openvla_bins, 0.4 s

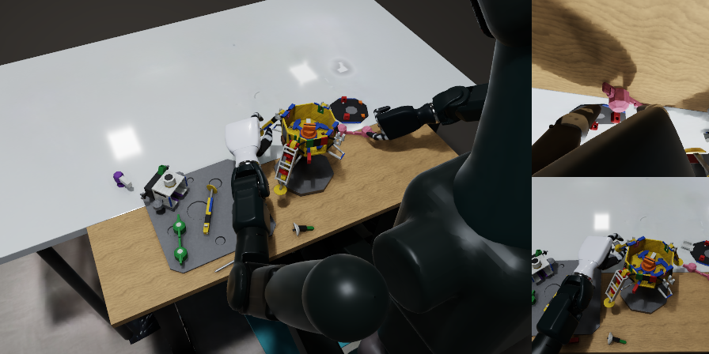R 300 -133 1216, -44 11 89, -74 52 -43, 41, tips -28 50 215, -21 105 208, -28 67 143, -46 80 131, -69 89 130. L -2 -135 1114, 40 -42 81, -58 -80 -13, 22, tips 8 72 218, 2 115 213, 16 73 153, 34 84 140, 58 94 142. Camera 901, 0 -63 -78

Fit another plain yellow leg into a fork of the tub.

128 128 128 128 128 128 126 128 128 128 128 128 128 128 128 128 128 128 128 128 128 128 134 133 129 112 147 114 78 128 128 128 128 128 128 128 128 128 128 128 128 128 128 128
